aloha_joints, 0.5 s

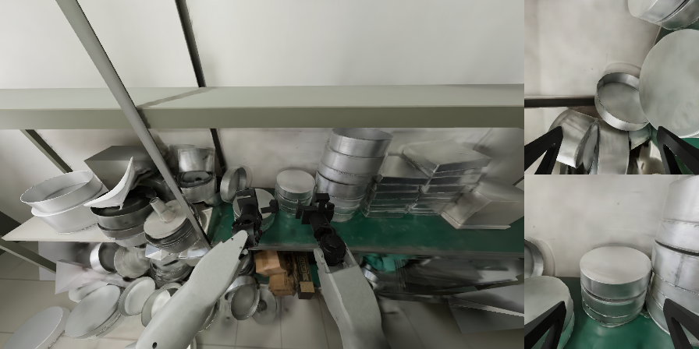R joints 7 -2 14 126 -2 -35 -15, 566 -129 286, 99 0 -11, 0 -100 0, 89. L joints 12 27 -31 -126 -75 48 50, 576 110 294, 95 0 -30, -30 -18 -94, 89. Torso joints -310. Base. Camera 153 62 730, 80 0 -60, -1 -100 -1
[0.206, 0.473, -0.547, -2.206, -1.314, 0.843, 0.864, 0.99, 0.123, -0.029, 0.239, 2.205, -0.026, -0.612, -0.256, 0.99, -0.310, 0.000, 0.000, 0.000]

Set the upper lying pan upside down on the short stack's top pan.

[0.206, 0.472, -0.547, -2.206, -1.314, 0.843, 0.864, 0.99, 0.123, -0.029, 0.239, 2.205, -0.026, -0.612, -0.256, 0.99, -0.310, 0.024, -0.006, 0.001]
